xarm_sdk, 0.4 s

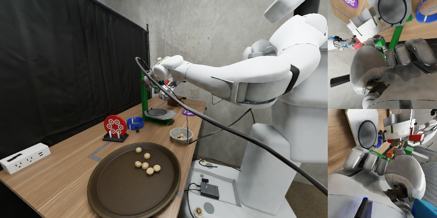R 590 -106 267, 12 97 -21, -81 21 54, 17, tips -17 -144 241, -16 -169 242, -3 -140 142, 17 -141 135, 35 -148 125. L 595 64 282, -8 -63 -77, 100 -3 -7, 18, tips -57 151 221, -57 179 223, -30 149 127, -9 151 124, 10 157 116. Camera 279 780 407, 33 -88 -34, -94 -35 -1
right.set_servo_cartesian([590.3, -106.4, 267.4, 110.8, 54.6, -169.8])
right.set_gripper_position(150)
right.move_thumb(-17.2, -143.9, 241.3)
right.move_index(-15.6, -169.4, 241.6)
right.move_middle(-3.3, -139.6, 141.7)
right.move_ring(16.8, -141.4, 135.3)
right.move_little(35.0, -147.6, 124.6)
left.set_servo_cartesian([594.7, 63.8, 281.5, -174.7, 39.4, 91.4])
left.set_gripper_position(159)
left.move_thumb(-57.3, 150.7, 221.1)
left.move_index(-56.8, 178.8, 222.8)
left.move_middle(-30.1, 149.3, 127.2)
left.move_ring(-9.0, 150.7, 123.6)
left.move_little(10.4, 156.8, 115.9)

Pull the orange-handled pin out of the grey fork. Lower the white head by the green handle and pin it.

right.set_servo_cartesian([600.9, -106.2, 256.3, 109.8, 54.7, -169.9])
right.set_gripper_position(0)
left.set_servo_cartesian([595.2, 63.7, 253.1, -175.4, 39.6, 91.2])
left.set_gripper_position(0)
